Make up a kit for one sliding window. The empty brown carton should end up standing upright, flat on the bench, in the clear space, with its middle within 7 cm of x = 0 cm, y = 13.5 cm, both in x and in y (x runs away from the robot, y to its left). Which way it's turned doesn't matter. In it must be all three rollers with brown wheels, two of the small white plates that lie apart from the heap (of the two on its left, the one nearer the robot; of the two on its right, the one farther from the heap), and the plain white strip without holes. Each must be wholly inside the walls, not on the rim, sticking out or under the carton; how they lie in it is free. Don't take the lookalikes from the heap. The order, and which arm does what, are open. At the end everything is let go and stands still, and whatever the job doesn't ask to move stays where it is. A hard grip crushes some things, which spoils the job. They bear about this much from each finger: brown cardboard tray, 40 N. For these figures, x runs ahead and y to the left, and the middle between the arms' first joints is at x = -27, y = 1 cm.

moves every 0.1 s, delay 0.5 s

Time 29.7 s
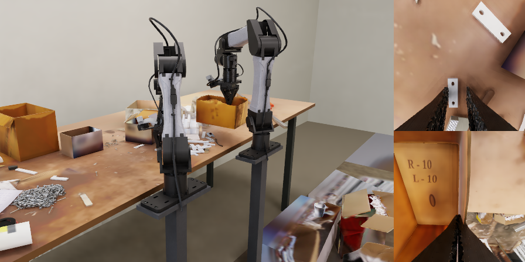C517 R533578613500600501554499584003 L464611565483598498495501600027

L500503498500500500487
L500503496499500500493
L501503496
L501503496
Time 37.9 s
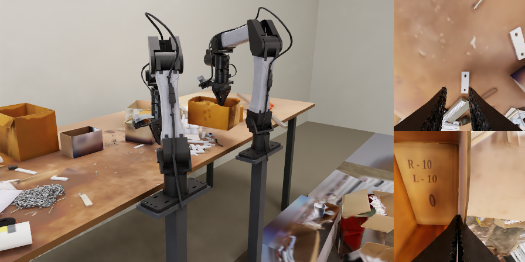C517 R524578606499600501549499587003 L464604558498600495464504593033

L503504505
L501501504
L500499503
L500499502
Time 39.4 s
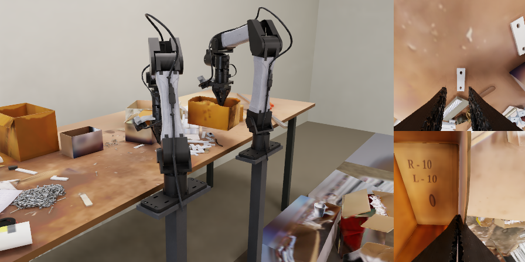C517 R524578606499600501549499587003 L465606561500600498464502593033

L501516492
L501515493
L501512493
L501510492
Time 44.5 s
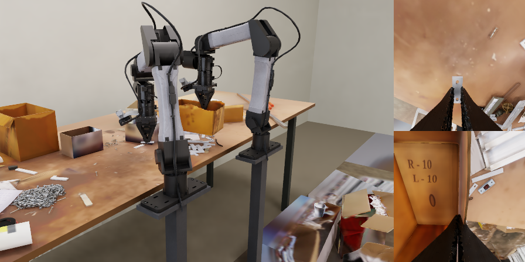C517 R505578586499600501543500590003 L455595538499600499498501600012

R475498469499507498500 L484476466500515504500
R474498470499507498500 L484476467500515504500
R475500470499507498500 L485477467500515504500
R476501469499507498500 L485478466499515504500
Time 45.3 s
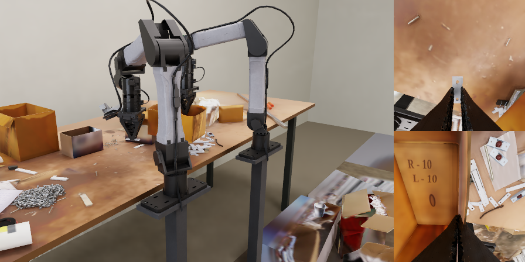C517 R486577565498600500543500590003 L445587521497600501519499598012

R472515471500505500500 L488479466500516504500
R471516472500505501500 L489479467500516504500
R478511482500505501500 L494483476499513503500
R481514486500505501500 L496483478500512503500
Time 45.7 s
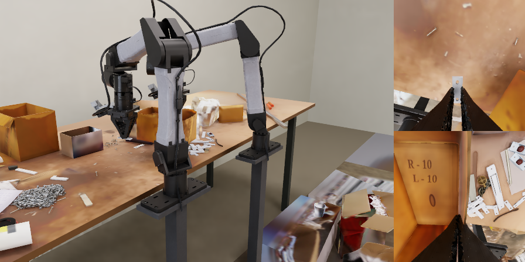C517 R478580555500600500544500590003 L440584513496600502529499596012

R483515488500505501500 L496484480500512503500
R483517487500504501500 L494482478501510503500
R486513489500503501500 L496484484501508503500
R489512493499503502500 L500485490501507503500
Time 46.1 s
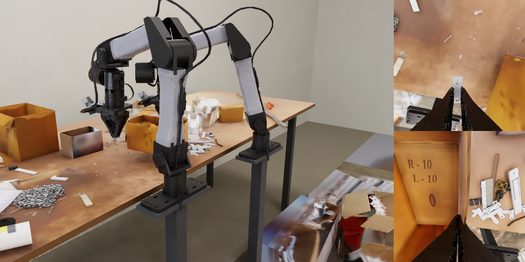C517 R471585546501600500545499590003 L436581504495600503538500592012

R491511496499503502500 L501486495501505503500
R493513497499503501500 L501486496502504503500
R497516497 L500486496502503503500
R500519497500502498500 L500486497502502503500
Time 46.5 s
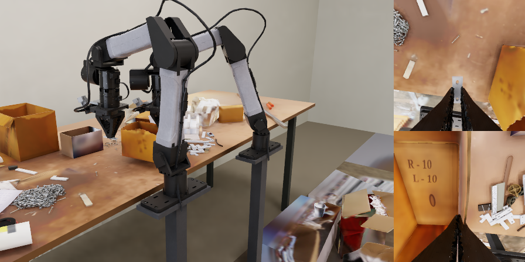C517 R468590543502600500546499589003 L434580499495600502545501590012

R502520497500502497500 L500487497502501503500
R501519496500502497500 L499490499
R501517496500502498500 L497494500
R502514497500502498500 L497497501
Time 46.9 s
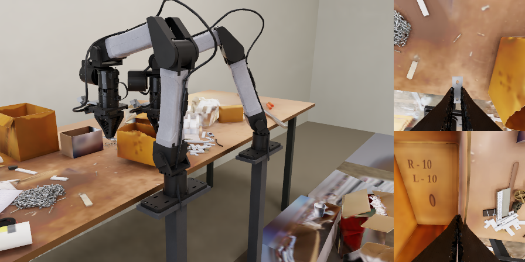C517 R465591542498600500546501589003 L434579498495600502548501588012

R503512498500502498500 L498499501
R503509498500502498500 L498499501
R503509498500502497500 L499499501
R504509498500502497524 L499500501
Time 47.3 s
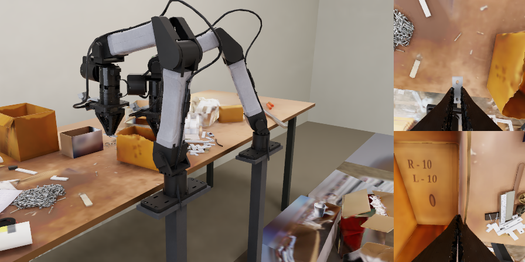C517 R465594542498600500546501589003 L435576497493600503549501587012

R504509498500503497524
R504508498500502497513
R503506499
R502503500
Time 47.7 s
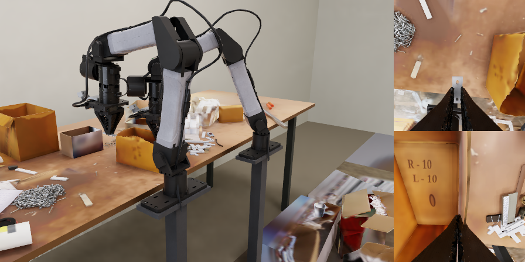C517 R464595542498600500546501589003 L434576497493600503549501587012

R502501500
hold
hold
hold
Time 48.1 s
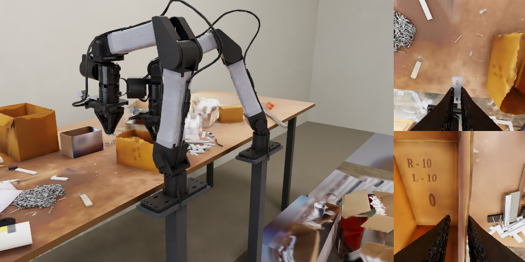C517 R465596541500600500548500588026 L434576497493600503549501587012

hold
R501485500500502500507 L505503507
R501470501500504500507 L511505514499500499500
R501462501500505500500 L512506516
R506454508500509501500 L516507520
R515453516500513500500 L518509521499497498500
R517459516500511500500 L514510516498497498500
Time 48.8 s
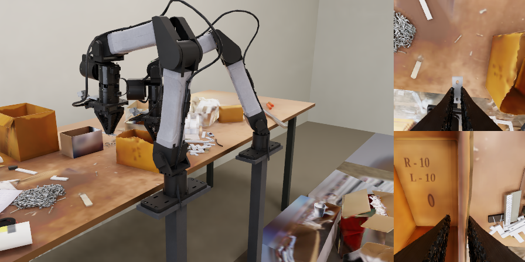C517 R465597542500600500548500587029 L434576497493600503549501587012

R520466524500513501500 L515511518498497498500
R523476530500513502500 L517512521497496498500
R529487536500513502500 L521512526497497498500
R532494537500512501500 L521511528497496498500
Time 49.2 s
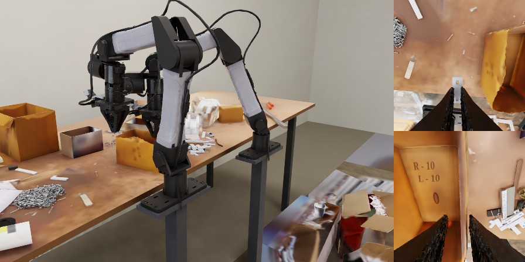C517 R466590542502600500554499584032 L439576504493600504551500586012

R527498536500510503500 L519508528498495499500
R521499535500508505500 L518505531499495500500
R518500535500507506500 L518504532500495500500
R517500535501506507500 L518505532500495500500
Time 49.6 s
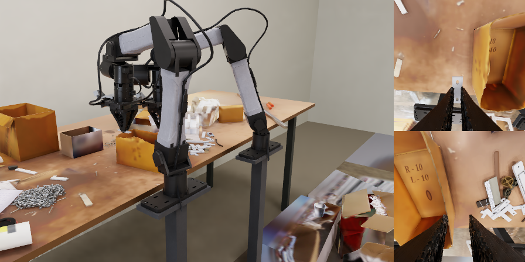C517 R472585550503600500564498577032 L446578510496600503552500585012

R517500535501505507500 L517511530499495500500
R517501535502505507500 L518515529499496499500
R516501536502505507500 L513524524499496499500
R517502536502505507500 L509530519500496499500
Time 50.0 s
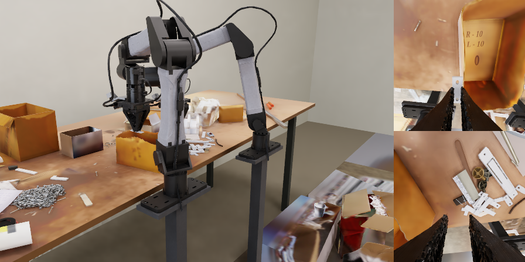C517 R483589562507600499574496567032 L453579519498600500552501585012

R517502537502505507500 L505535513500496499500
R517502537502505507500 L505542507499497499500
R517503537503505507500 L504545504
R517503537503505506500 L503546504
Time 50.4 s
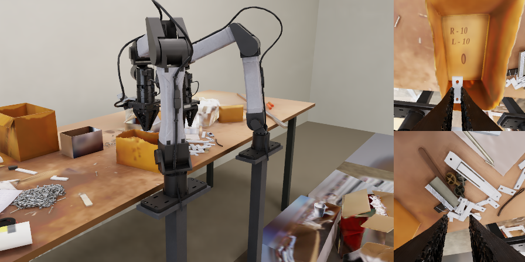C517 R491592572506600498581496559032 L459583526499600498551502586012

R517503537504504506500 L503541505
R517503538504504506500 L502537505
R517503536504503505500 L502526504
R514502532504503505500 L503517503
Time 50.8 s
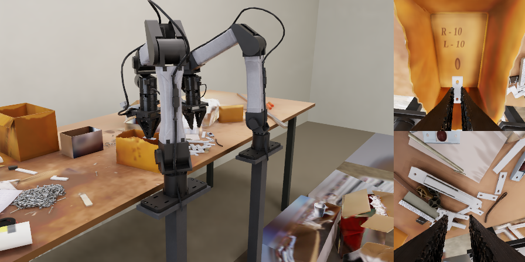C517 R499596583506600497587496549032 L460592528499600498549502587012

R511502527503501504500 L503511501
R506501519503499503500 L504511499
R505502516502499502500 L505511497
R505503514 L505511497
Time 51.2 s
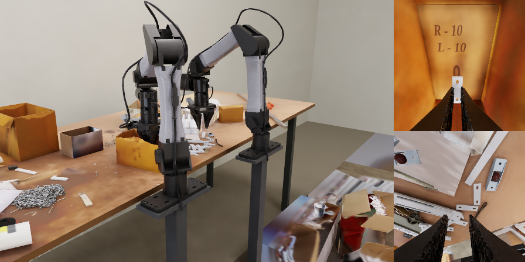C517 R507600594504600497592497539032 L460601529499600499549502587012

R507504515501500501500 L504509496
R506503514 L503506498
R505502513502499502500 L501503499
R504501512502499502500
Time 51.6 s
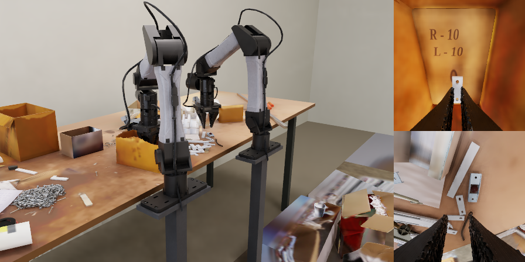C517 R510600600502600499593499536032 L459602530499600501549500587012

R504501512
R504502512501500501500
R503501509 L501500499500500499515
R501500508 L501500499500500499515
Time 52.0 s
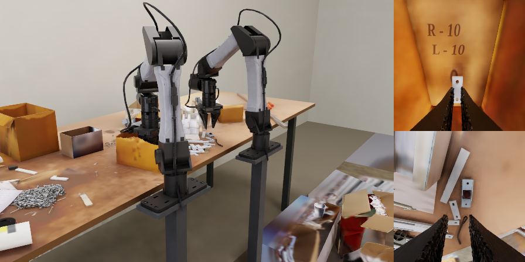C517 R512602603502600498594499533032 L460604530499600499548502588012

R499498507502498502500 L500500499500500500510
R499498507502497502500
R499497506502498502500
R499498506502498502500
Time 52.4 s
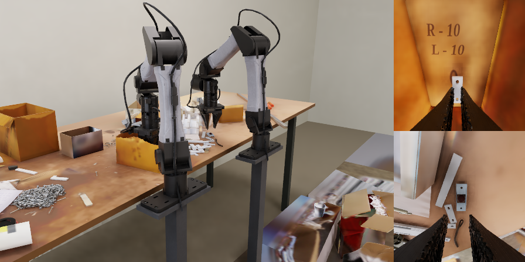C517 R514603605502600498595499531032 L460604530499600498548502588016

R499497505502498502500
R499498504
R499498502
R499498501
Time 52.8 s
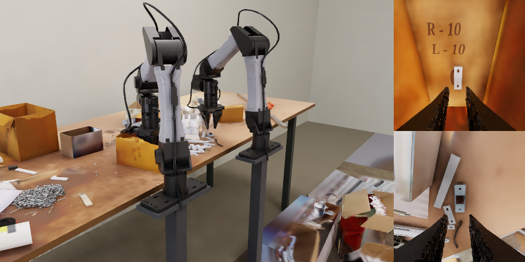C517 R514603605502600498595499532032 L460605529500600498548502588026

R499498500
R500498500
R500498500
R500498500
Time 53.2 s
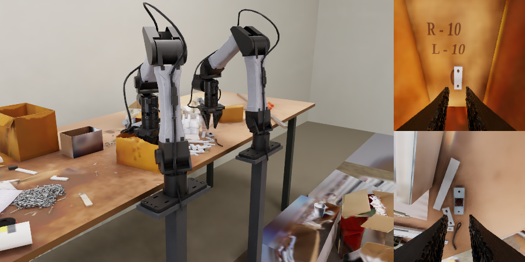C517 R514603606501600499594499533032 L460605529500600498548502588026

R500498500
R500498500
hold
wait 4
R500502500 L501484501
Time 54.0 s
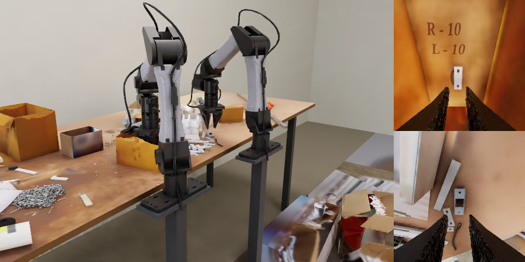C517 R514603607500600500594500534032 L460605529500600498548502588026

R500504501 L501469501
R500506503 L500455501501501499500
R499505503500501499500 L500458502
R499507503 L500456496501501500500
R499509503 L501456489
R499511503 L499451489498501500500
R500514503 L493452483500501501500
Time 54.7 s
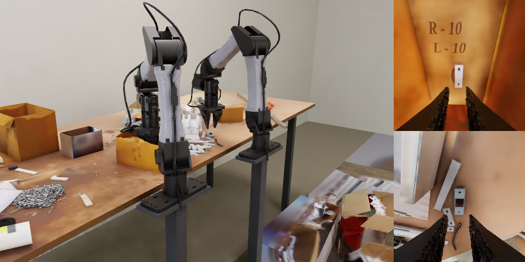C517 R514603607500600500594500534032 L460601530499600498548502588026

R501517501498501498500 L486457474500501502500
R502522500498501498500 L480469463
R502525500498501498500 L477477462498502501500
R501524501498501498500 L475484462499504502500
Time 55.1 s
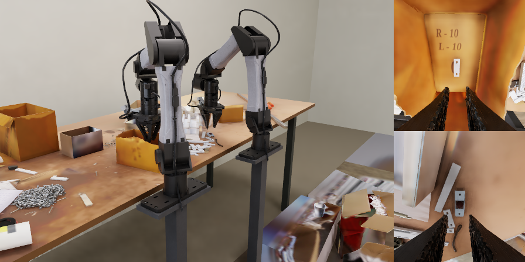C517 R513603608499600502594500533032 L460589531499600500548500588026

R500521501 L476489462499505502500
R500515502 L477493460498506502500
R500511501 L477495460498506502500
R501509500 L479496463498506501500
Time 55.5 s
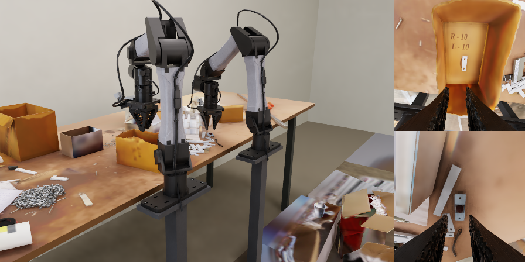C517 R514606608499600501594500533032 L454580523497600502545499589026

R502509499498501498500 L482496467498506501500
R502509499498501498500 L486496473499506501500
R502509499498501498500 L493496482499506501500
R502508499498501498500 L495496485499506501500
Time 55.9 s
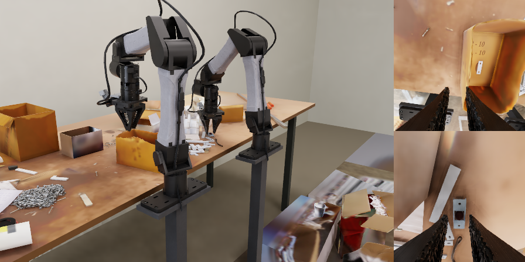C517 R513609608499600502594500533032 L444577513495600504544499590026

R502505499 L495496487499505501500
R501502500 L494496485499504501500
L495496486500503501500
L496496488500503501500
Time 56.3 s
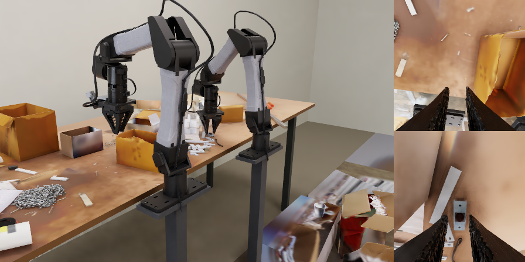C517 R513610608500600501594500533032 L438577505494600503545500589026

L496496489500503501500
L496496490500503501500
L496496490500503501500
R500500500500501500475 L498496493
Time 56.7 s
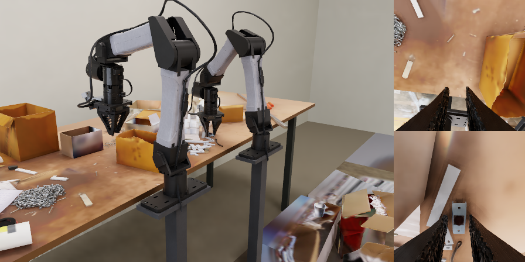C517 R514611608500600500594500533032 L436577501494600503547500588026

R500500500500501500475 L500496495
R500500500500500500488 L501496497
R500500500500500500493 L501496497
R500500500500500500493 L501496497
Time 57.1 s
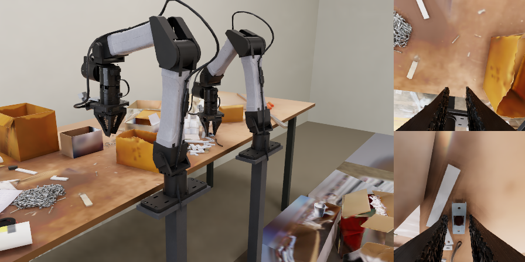C517 R514612608501600500594500533032 L434577499494600503547500588026

R500500500500500500493 L501496497
L501496497
L501498497
L501499498
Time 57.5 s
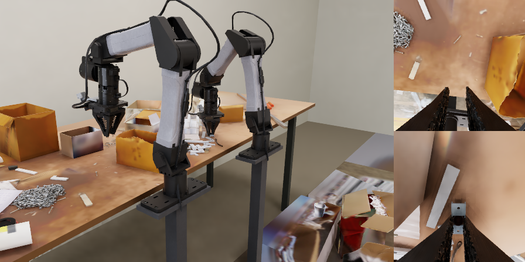C517 R514612608501600500595500532016 L434577498494600503548500588026

L501500498
hold
hold
hold
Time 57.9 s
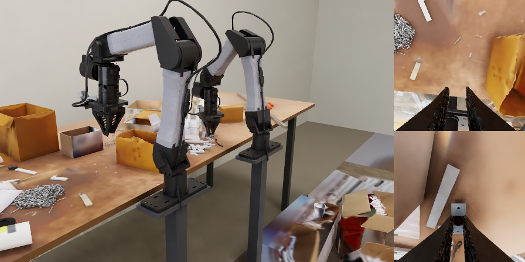C517 R514612608501600500595500532016 L434576498492600504549500587026

hold
hold
hold
R500489500
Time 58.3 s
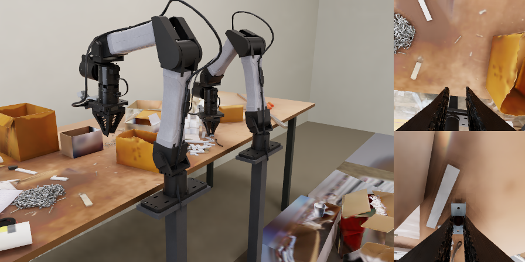C517 R514612608501600500595500532016 L434576498493600503549501587026

R500479500
R495467492500496500490
R490456486500492500490
R485457475501490501490
R481463465500489501490
R482471459499490500490
R483475459499492499490
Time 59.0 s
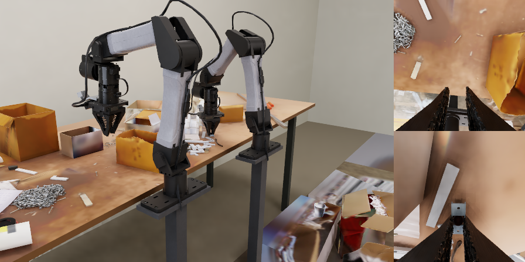C517 R514610608501600499595499532016 L434576497493600503549501587026

R483475460499493499490
R483474461500493500490
R482473462500493501490
R481472462501493501490
